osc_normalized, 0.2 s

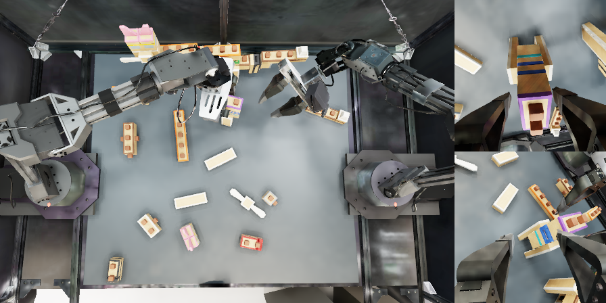R 193 -117 166, -45 75 -49, 52 67 54, 48. L 210 -16 140, -4 -18 -98, 97 -26 1, 49. Camera 0 0 850, 11 -2 -99, 0 -100 2

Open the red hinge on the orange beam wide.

[0.000, 0.000, 0.000, 0.000, 0.000, 0.000, -0.81, 0.000, 0.034, 0.137, 0.004, 0.002, 0.000, -0.84]
